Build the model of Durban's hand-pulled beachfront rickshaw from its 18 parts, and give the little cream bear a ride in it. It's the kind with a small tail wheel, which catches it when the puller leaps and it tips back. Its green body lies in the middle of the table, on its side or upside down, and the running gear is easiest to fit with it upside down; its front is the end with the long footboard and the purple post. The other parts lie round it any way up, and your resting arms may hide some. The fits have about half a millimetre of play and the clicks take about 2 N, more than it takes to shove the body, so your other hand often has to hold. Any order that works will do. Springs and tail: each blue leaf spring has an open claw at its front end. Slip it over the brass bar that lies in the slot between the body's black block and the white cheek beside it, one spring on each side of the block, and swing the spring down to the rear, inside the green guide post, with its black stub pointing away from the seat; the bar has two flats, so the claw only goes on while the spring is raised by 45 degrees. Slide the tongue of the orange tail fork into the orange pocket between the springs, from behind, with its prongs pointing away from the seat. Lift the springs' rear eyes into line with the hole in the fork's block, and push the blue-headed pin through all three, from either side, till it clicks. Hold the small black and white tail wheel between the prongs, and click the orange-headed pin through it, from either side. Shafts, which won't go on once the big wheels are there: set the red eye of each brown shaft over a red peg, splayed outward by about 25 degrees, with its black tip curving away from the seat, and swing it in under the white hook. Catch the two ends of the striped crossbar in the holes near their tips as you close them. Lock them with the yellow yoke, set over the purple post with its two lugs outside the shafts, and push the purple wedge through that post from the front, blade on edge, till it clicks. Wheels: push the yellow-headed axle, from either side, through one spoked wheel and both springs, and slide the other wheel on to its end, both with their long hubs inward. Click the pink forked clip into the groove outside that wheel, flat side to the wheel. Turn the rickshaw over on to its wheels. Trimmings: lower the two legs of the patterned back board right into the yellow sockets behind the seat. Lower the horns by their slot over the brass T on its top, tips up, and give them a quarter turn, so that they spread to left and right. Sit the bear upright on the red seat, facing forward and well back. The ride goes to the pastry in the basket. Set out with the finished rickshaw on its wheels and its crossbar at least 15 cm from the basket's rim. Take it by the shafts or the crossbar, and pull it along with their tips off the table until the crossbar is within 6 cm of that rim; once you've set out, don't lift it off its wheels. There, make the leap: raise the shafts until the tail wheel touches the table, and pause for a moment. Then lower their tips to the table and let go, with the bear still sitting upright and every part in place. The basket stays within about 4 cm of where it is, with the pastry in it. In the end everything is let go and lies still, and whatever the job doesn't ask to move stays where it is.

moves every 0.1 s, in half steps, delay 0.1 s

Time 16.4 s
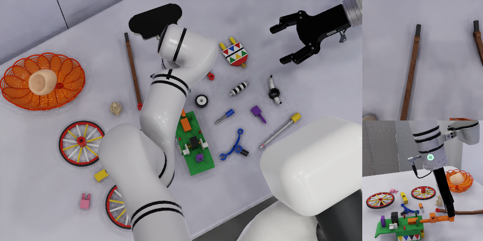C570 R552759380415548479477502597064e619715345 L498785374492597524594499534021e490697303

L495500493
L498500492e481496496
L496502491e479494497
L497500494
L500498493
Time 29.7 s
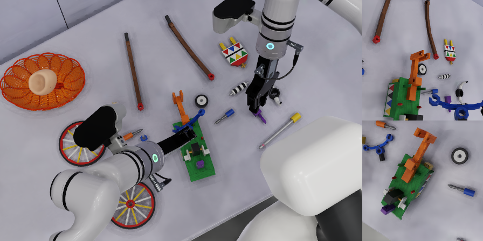C570 R543771352492590458560538571022e592704358 L508758333548572550564432537011e460712242

L514504499479432432490
L528512507480436431490
Re508492507 L540526519483446434490e605552466
Re509490508 L549534524485456443490e604548484
L532544516491476467490
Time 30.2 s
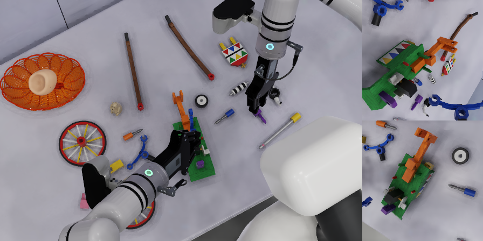C570 R543771351492590458560538571022e592704358 L511760334552555565497425566010e477722227

L513550505499494490490
L499544502
L502532501
L501514503
L500504500
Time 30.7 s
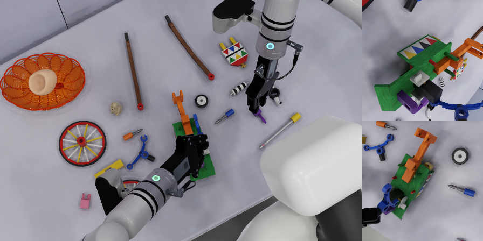C570 R543771352492590458560538571022e593703359 L515771335552551568480429568011e486726227

hold
hold
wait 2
L498502499
L497504498
L497506498
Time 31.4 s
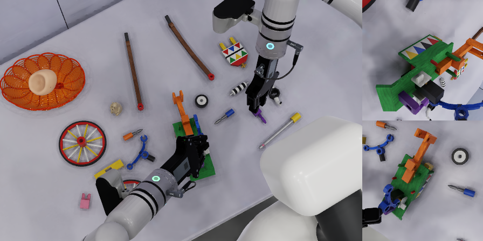C570 R543771352492590458560538571022e593703359 L515772335553550569479429568011e487726227

L497506498
L497506501
L499506502
L499506502
L501506503e491496495
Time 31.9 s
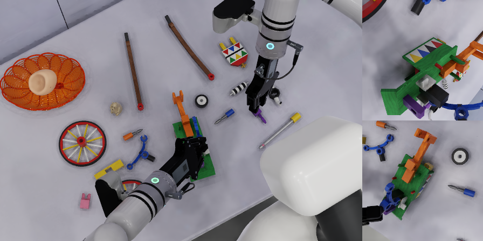C570 R543771352492590458560538571022e593703359 L515774335553550568479429568011e487726227

L502508501e490496494
L500512500
L498512499
L500512500
L502506501
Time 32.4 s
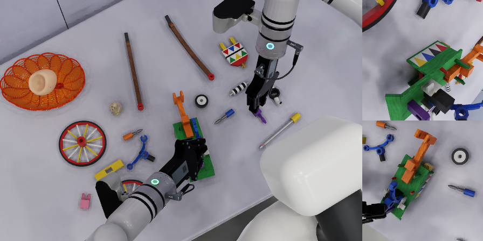C570 R543771352492590458560538571022e593703359 L515776335552550569479429568011e486726227

hold
hold
hold
L501500505487504499490
L499500509471508497490
L497502510469510498490
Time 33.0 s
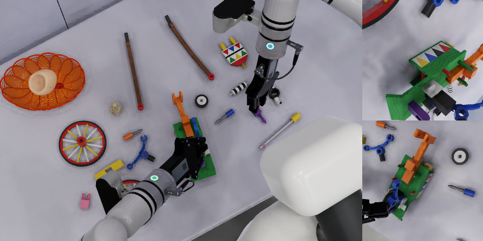C570 R543771352492590458560538571022e593703359 L515776336554554565477435573011e483726231

L493502512468506495490
L492502514469504494490
L493504512469504494490
L493504512467502493490
L493504512467504493490
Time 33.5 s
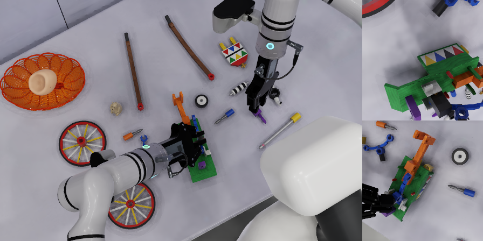C570 R543771352492590458560538571022e593703359 L514777339560566545475461589010e471722248

L494506510469504494490
L494506510473502494490
L496504507481502496490
L494504506483500497490
L494504506481496496490
